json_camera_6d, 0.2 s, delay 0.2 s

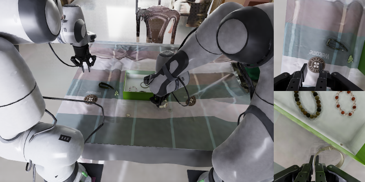R 128 80 992, -1 70 72, 86 -35 36, 6. L -291 -123 977, -2 70 72, 99 -6 9, 30. Camera 800, 2 -70 -72
{"right": {"position": [0.128, 0.080, 0.992], "rotation": [-0.503, -0.621, 0.601, 0.864, -0.355, 0.356], "gripper": 0.006}, "left": {"position": [-0.291, -0.123, 0.977], "rotation": [-0.109, -0.713, 0.693, 0.994, -0.062, 0.092], "gripper": 0.030}}

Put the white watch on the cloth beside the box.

{"right": {"position": [0.193, 0.072, 0.957], "rotation": [-0.621, -0.570, 0.538, 0.783, -0.437, 0.442], "gripper": 0.000}, "left": {"position": [-0.291, -0.123, 0.977], "rotation": [-0.109, -0.713, 0.693, 0.994, -0.062, 0.092], "gripper": 0.030}}
